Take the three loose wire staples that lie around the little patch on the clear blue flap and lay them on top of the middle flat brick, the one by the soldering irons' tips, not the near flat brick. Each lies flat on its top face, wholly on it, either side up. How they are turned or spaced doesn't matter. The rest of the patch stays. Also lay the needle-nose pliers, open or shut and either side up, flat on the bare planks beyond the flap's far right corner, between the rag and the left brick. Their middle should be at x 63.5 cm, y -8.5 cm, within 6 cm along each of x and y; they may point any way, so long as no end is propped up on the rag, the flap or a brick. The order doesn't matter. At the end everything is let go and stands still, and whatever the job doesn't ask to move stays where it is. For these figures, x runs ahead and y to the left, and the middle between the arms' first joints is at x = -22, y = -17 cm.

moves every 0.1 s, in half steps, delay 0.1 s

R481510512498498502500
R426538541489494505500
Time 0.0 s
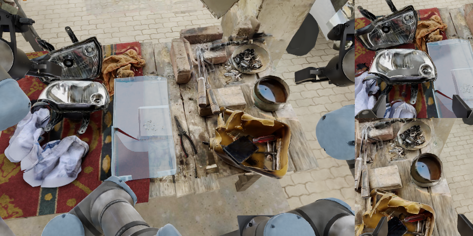C560 R597629358502588547600498501088 L413625356499587549600501499088

R344582578475488508500
R248638601461482510500
R275622584465484509500
R326594558475488506500
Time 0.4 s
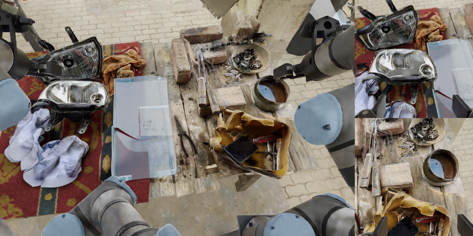C560 R581637366497592539600501505088 L413625356499587549600501499088

R277626544468486503500
R211672521460484500500
R248652513464486499500
R305618502472490497500
